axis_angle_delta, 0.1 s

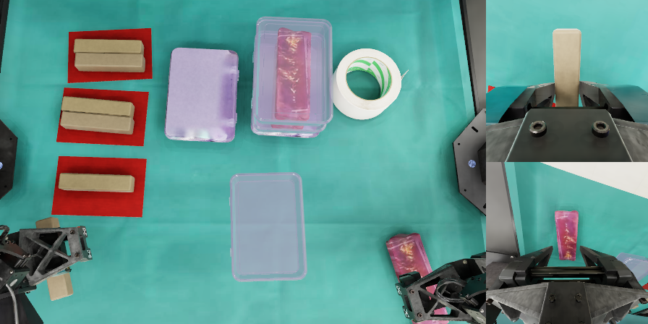R -184 -289 57, 0 0 -100, -25 97 0, 64. L -148 273 69, 0 1 -100, -29 96 1, 25. Camera -134 10 680, 21 -3 -98, 0 -100 3

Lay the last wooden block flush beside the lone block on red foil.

right position: 0.0 0.0 0.0; gripper: 6.5
left position: 1.2 -0.8 0.3; rotation: -0.04 0.00 1.00 11.6; gripper: 1.4
